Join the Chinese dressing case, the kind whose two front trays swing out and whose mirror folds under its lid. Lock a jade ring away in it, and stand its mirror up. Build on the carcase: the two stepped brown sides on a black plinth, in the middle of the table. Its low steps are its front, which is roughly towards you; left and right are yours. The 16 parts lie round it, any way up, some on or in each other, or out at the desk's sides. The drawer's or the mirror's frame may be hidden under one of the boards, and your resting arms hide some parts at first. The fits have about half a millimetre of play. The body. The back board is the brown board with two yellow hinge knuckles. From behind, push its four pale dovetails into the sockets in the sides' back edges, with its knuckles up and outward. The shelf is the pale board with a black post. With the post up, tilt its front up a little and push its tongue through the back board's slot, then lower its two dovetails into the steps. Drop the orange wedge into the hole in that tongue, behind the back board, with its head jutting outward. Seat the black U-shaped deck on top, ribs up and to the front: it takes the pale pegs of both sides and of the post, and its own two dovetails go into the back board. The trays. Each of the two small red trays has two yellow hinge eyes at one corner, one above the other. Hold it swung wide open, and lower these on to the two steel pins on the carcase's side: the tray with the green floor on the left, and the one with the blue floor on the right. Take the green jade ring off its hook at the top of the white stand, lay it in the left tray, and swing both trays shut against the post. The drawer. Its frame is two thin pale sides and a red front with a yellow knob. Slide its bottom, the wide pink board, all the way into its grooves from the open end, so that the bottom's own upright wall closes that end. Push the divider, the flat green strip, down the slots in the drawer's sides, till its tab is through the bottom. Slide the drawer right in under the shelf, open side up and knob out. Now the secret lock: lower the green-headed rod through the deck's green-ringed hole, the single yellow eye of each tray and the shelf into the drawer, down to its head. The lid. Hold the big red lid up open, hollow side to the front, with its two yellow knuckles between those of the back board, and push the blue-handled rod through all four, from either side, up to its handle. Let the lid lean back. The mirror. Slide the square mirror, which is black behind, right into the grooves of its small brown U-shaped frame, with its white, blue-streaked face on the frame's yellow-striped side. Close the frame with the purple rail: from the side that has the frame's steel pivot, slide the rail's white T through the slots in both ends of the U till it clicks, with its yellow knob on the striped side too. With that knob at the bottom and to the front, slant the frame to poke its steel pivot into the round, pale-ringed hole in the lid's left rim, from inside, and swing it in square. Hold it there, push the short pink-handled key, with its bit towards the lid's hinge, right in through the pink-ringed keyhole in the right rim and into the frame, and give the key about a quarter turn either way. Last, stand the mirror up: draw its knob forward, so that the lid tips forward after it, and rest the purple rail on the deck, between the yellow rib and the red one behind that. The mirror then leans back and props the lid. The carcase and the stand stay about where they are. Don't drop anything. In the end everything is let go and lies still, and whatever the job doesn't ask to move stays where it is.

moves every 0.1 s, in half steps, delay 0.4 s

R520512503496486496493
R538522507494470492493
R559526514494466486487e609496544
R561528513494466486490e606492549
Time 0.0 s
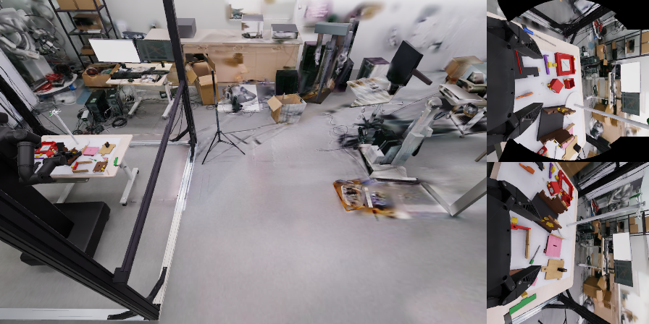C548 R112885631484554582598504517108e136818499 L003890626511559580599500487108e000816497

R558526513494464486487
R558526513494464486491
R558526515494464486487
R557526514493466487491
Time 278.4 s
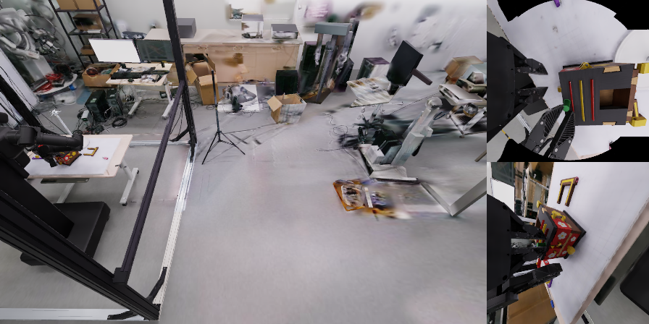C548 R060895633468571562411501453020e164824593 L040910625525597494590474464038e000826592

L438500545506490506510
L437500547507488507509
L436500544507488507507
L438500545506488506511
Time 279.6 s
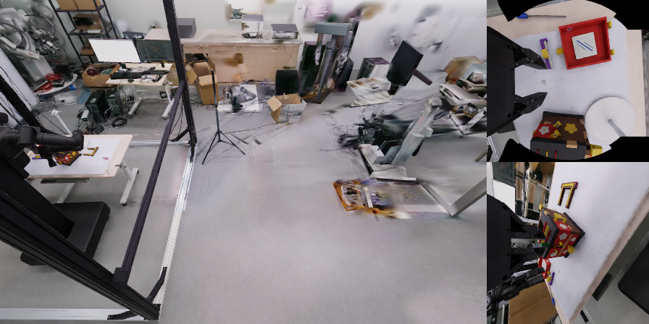C548 R061893630468571562412501453020e166823592 L003912654513598512598489485069e000818591

L463520554509486506510
L465526555506486506508
L470524552506488506506
L480514534504492504500
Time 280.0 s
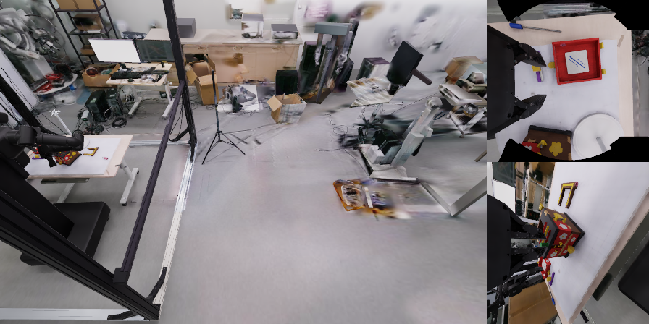C548 R061893630468571562412501453020e166823592 L000915663508598518599493491078e000818592

L485512524503494503509
L485514527503494503508
L486514525503494503507
L489510520504494501500
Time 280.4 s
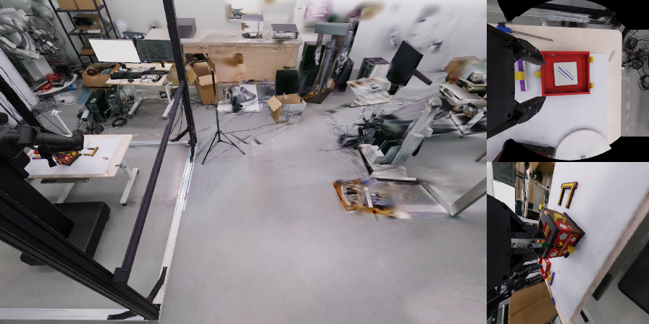C548 R061893630468571562412501453020e166823592 L000919672503597522600497499085e000820596

L489508517
L490508513501496501500
L493506513
L493506513501498501500
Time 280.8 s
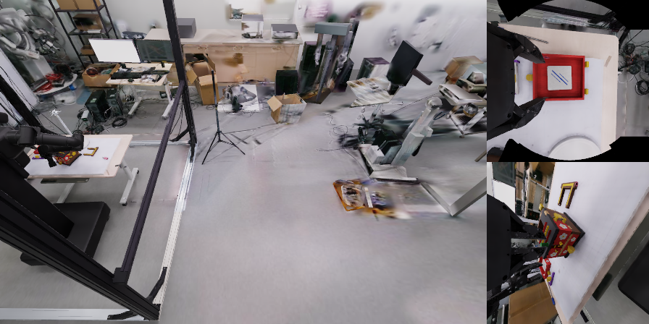C548 R061893630468571562412501453020e166823592 L000921678501597525600499503093e000820598

L493506513503498503500
L493506510
L496504504
hold
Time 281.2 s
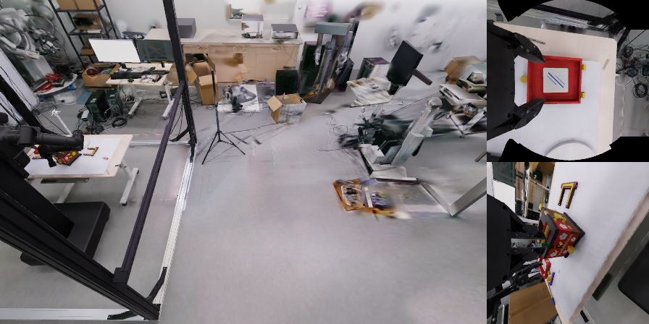C548 R061893630468571562412501453020e166823592 L000923680499597526600499505093e000821599

hold
hold
L503510500
L503518500
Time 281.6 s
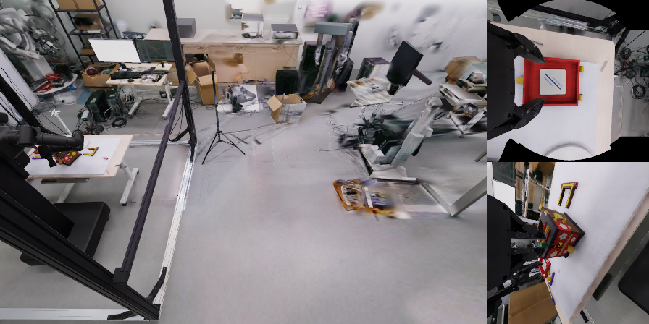C548 R061893630468571562412501453020e166823592 L000923681498596526600500506093e000821600

L504520499
L503518497499500499500
L503512497
L500512500
L500514503
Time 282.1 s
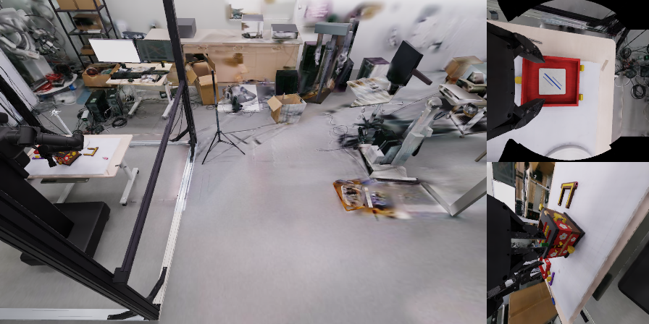C548 R061893630468571562412501453020e166823592 L000926681499596526600500505093e000822601

L500518500
L500518494
L500500500500500500500
L500500500
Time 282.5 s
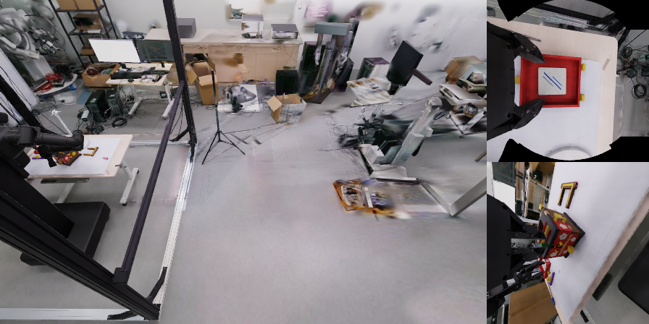C548 R061893630468571562412501453020e166823592 L000927683499596527600499506093e000822601

L500494494
L499494493
L499496496
L497500497
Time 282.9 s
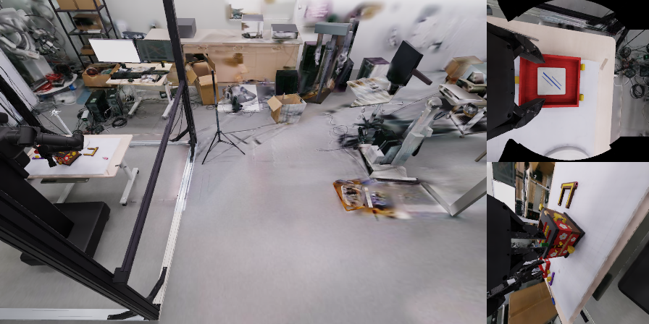C548 R061893630468571562412501453020e166823592 L000927684499596527600499505093e000822602

L497500497
L497500497500500500512
L497502497500500500512
L496502499500500500510
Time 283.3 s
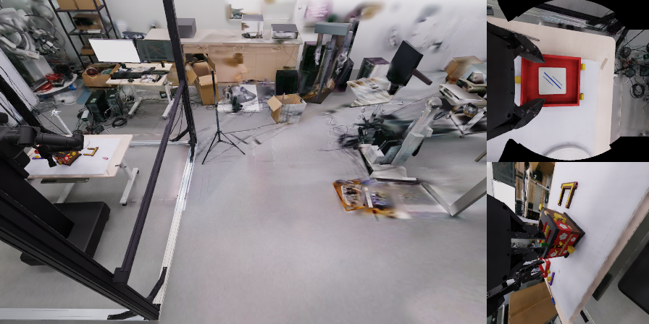C548 R061893630468571562412501453020e166823592 L000926683500596527600499505093e000822601

L497502497500500500505
L497500497
L494500497
L494500497
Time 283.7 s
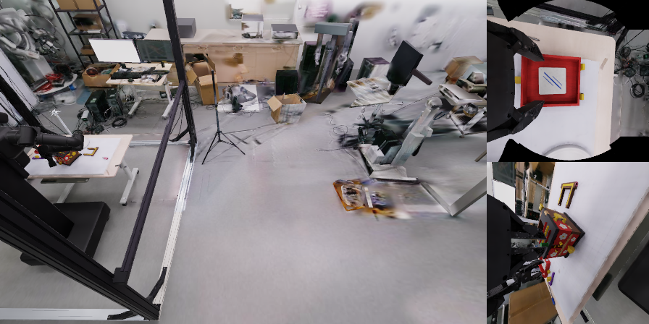C548 R061893630468571562412501453020e166823592 L000926683500596527600499505104e000822601

L496500499
L497484494
L497468489
L496458487
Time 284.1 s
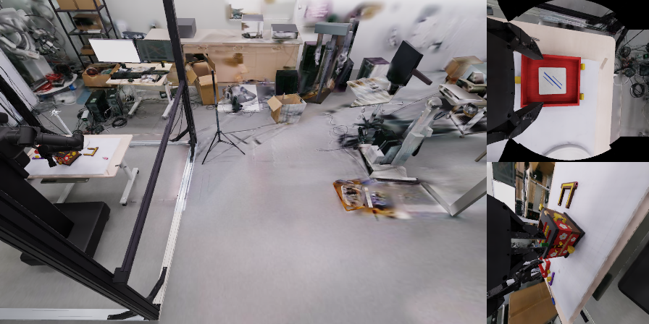C548 R061893630468571562412501453020e166823592 L000926683500596528600499505106e000821601

L497458486
L497476492
L497494497
L497500497
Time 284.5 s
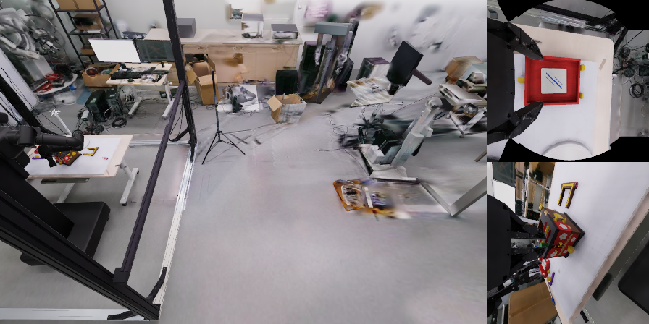C548 R061893630468571562412501453020e166823592 L000921682500596527600499505106e000820600

hold
hold
hold
hold
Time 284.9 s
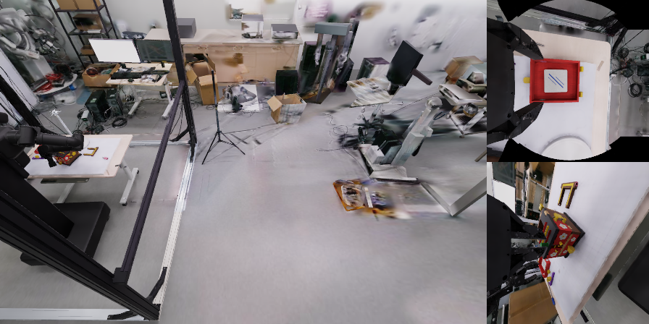C548 R061893630468571562412501453020e166823592 L000918681500596528600499505106e000819598

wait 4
L500510511499500501488
L499516521499500501488
L503516525500500500490
L501512521500500500495
L503510517
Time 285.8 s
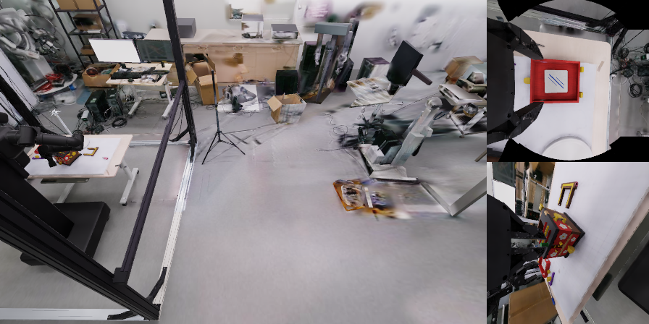C548 R061893630468571562412501453020e166823592 L000919681499596527600500505105e000819599

L504508516
L503508514
L503508514
L504508516
